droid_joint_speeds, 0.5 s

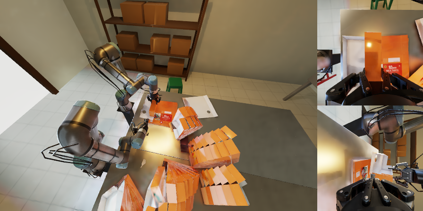R joints 100 -70 140 -179 -27 21, 335 131 121, -2 91 -42, -1 42 91, 0. L joints 68 -108 129 -111 -90 -292, 358 312 169, 1 0 -100, 100 1 1, 51. Camera 543 -343 1016, -13 59 -79, 98 21 0

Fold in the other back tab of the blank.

[0.00, 0.06, 0.00, -0.07, 0.00, 0.01, 1.00, 0.00, -0.01, -0.04, 0.05, 0.00, 0.00, 0.88]
